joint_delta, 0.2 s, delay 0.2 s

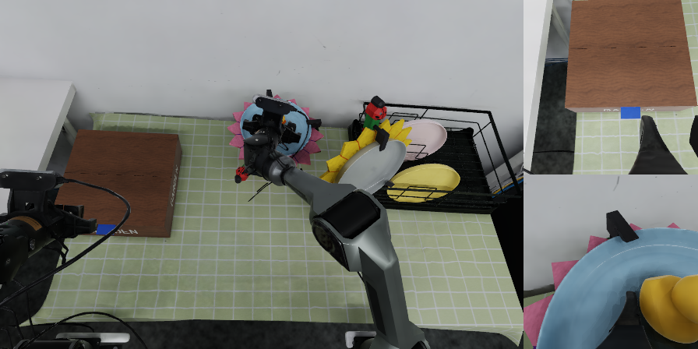R joints 36 131 -95 -75 45 102, 541 -101 187, 80 -24 -55, -28 -96 2, 57. L joints 0 51 -40 0 46 0, 236 297 300, 58 1 -81, -4 -100 -4, 29. Camera 5 -2 893, 47 -7 -88, -1 -100 8

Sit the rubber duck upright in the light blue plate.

R500490500498507501509 L500500500500500500501
